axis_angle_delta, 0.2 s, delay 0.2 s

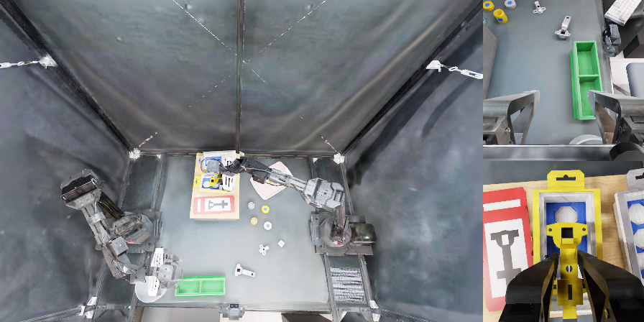R 206 85 179, 3 54 -84, 100 -5 0, 18. L -173 222 179, 1 -60 -80, -100 0 -1, 62. Camera -164 1 1135, 44 -2 -90, 1 -100 3

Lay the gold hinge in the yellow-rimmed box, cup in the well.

right position: 0.1 -0.3 -2.3; rotation: -0.93 -0.24 0.29 1.8; gripper: 0.0
left position: 0.0 0.0 0.0; rotation: 0.73 0.09 0.68 0.1; gripper: 6.2
